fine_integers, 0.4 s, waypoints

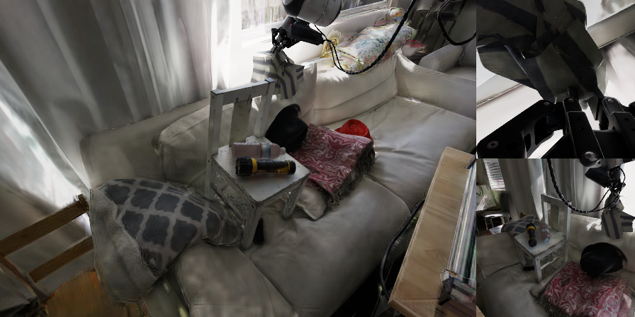R 849 -274 563, 58 -4 -82, 50 81 31, 14. Camera 253 614 892, 52 -54 -67, -74 -67 -4
84868,-27426,56266,8034,24086,2015,1415

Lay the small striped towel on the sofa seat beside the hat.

71184,-37864,53423,14204,21074,1631,18
